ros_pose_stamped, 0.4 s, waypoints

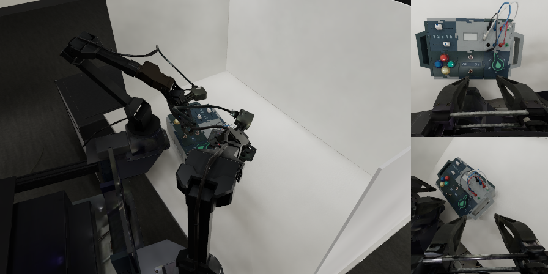R 233 57 201, 16 58 -80, 74 -61 -29, 68. L 148 239 179, 28 2 -96, 6 -100 -1, 67. Camera -88 -564 945, 26 66 -70, 93 -36 0
right_pose: {position: {x: 0.2327, y: 0.0566, z: 0.2009}, orientation: {x: -0.876, y: -0.367, z: -0.193, w: 0.248}}
right_gripper: {position: 0.0680}
left_pose: {position: {x: 0.1484, y: 0.2386, z: 0.1789}, orientation: {x: -0.989, y: -0.027, z: -0.142, w: 0.008}}
left_gripper: {position: 0.0672}

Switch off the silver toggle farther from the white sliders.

finished: true
